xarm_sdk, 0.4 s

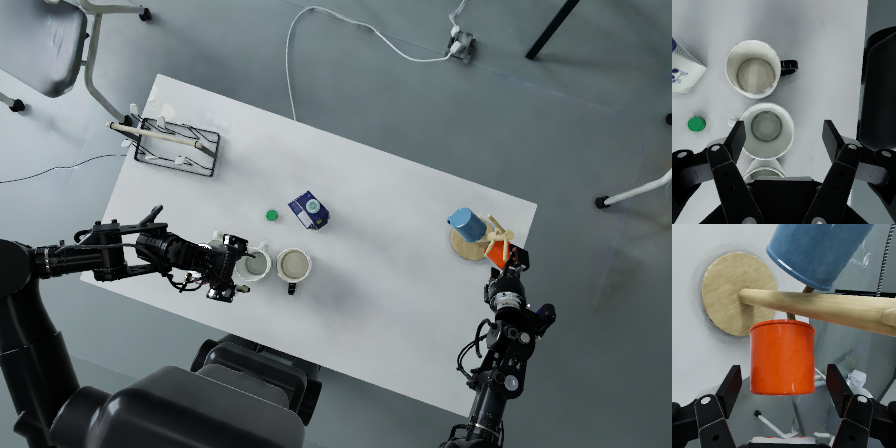R 513 -498 132, 64 -6 -76, 76 -10 65, 79. L 285 71 171, -6 -46 -89, -99 -9 11, 78. Camera 397 -110 1208, 6 2 -100, 32 -95 0
right.set_servo_cartesian([512.9, -498.3, 131.5, 139.7, -1.0, 83.5])
right.set_gripper_position(766)
left.set_servo_cartesian([284.6, 70.8, 170.7, 173.0, -26.5, -81.8])
left.set_gripper_position(755)

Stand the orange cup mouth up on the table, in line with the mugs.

right.set_servo_cartesian([531.5, -497.4, 109.8, 139.9, -1.4, 83.6])
right.set_gripper_position(466)
left.set_servo_cartesian([322.4, 27.4, 192.5, 141.2, -35.4, -36.5])
left.set_gripper_position(841)
